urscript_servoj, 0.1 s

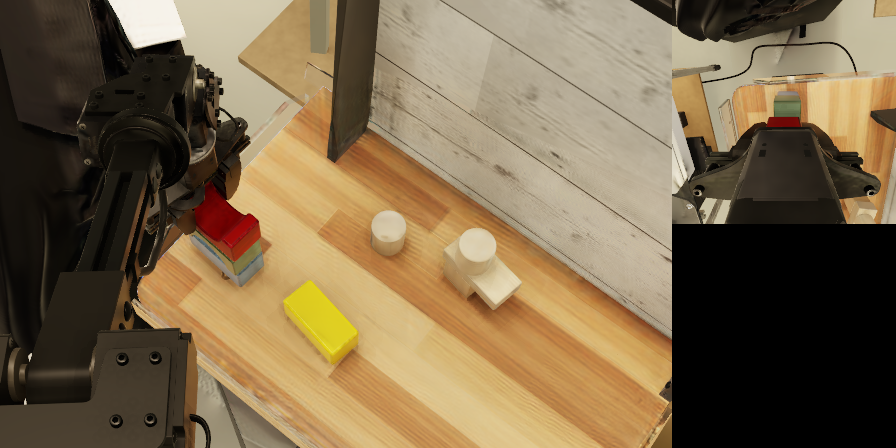R joints 41 9 20 3 59 -49, 243 192 99, 0 2 -100, 100 -7 0, 30. Camera 58 -83 770, 32 25 -91, 62 -78 0
servoj([0.7075, 0.1612, 0.3519, 0.0586, 1.0369, -0.8465])
rq_move(108)

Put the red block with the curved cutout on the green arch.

servoj([0.7253, 0.1808, 0.3525, 0.0430, 1.0157, -0.8291])
rq_move(157)
